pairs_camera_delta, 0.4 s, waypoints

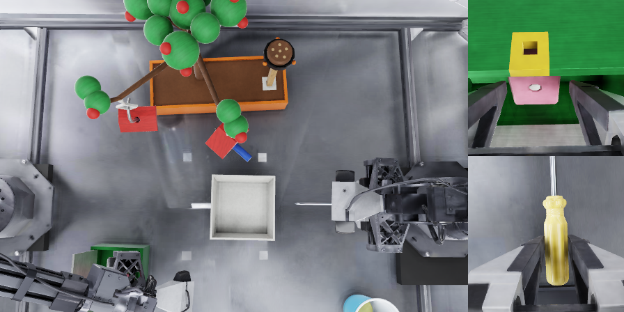R 223 88 720, -23 13 96, 1 -99 13, 18. L -242 262 799, -46 10 88, -5 99 -14, 50. Camera 883, 2 -14 -99

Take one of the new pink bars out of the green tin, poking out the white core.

R: position x=-1 y=+9 z=+13 rotation rx=-0.7 ry=+3.1 rz=-1.2 grip=-15 | L: position x=-3 y=-1 z=+6 rotation rx=+0.1 ry=-0.4 rz=+0.4 grip=+1
